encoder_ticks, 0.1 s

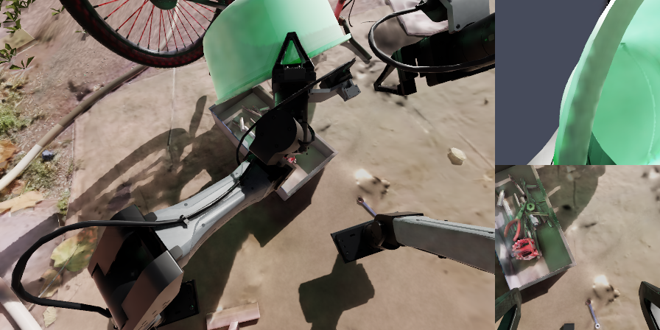R joints -12 76 99 -85 -6 -11, 271 -351 420, 48 1 -88, 1 -100 0, 98. L joints -62 127 95 63 -38 107, 372 -162 468, 86 -29 41, 36 -20 -91, 14. Camera 84 -10 687, 38 -4 -92, -29 -95 -7
1906,2917,3176,1084,1975,1918,98,1346,3490,3130,2763,1610,3264,14

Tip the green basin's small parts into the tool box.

1906,2917,3176,1084,1975,1918,98,1345,3513,3113,2782,1570,3307,0
